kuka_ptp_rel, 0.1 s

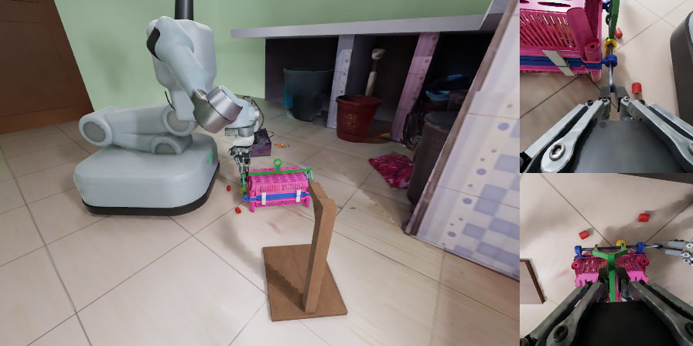R joints -14 47 -67 117 -50 17 -75, 239 -109 166, 1 0 -100, -16 99 0, 11. L joints 74 -51 10 -98 5 14 40, 200 19 81, 5 -68 -73, -98 -16 9, 8. Camera 328 -1060 712, -2 87 -49, 100 3 0

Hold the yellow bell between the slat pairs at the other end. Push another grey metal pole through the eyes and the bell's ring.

R: GRIP(0.0)
L: PTP_REL {A1 -0.20, A2 -0.30, A3 0.16, A4 0.02, A5 0.12, A6 0.27, A7 0.01}
L: GRIP(0.0)
